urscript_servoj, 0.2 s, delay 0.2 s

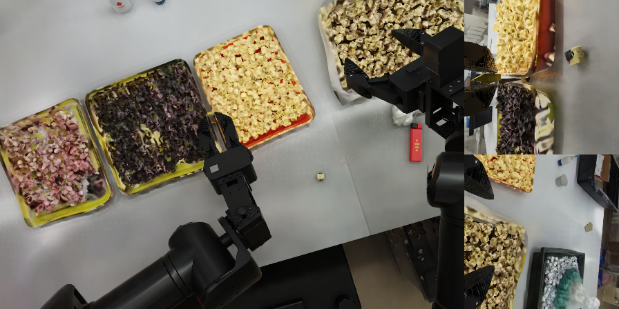R joints 8 -8 -19 -116 12 44 41, 480 -350 125, 78 19 -59, 24 -97 2, 92. L joints -25 13 -77 -86 -124 4 -74, 439 -36 65, 83 8 -56, -10 100 -1, 15. Camera 284 -79 847, 10 3 -99, -28 -96 -6
servoj([0.1410, -0.1316, -0.3380, -2.0169, 0.2051, 0.7734, 0.7233]) # right
rq_move(0) # right
servoj([-0.4387, 0.2296, -1.3440, -1.5030, -2.1681, 0.0628, -1.2953]) # left
rq_move(215) # left

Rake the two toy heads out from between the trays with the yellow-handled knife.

servoj([-0.3968, 0.2539, -1.4299, -1.5755, -2.2050, 0.1159, -1.3804]) # left
rq_move(255) # left
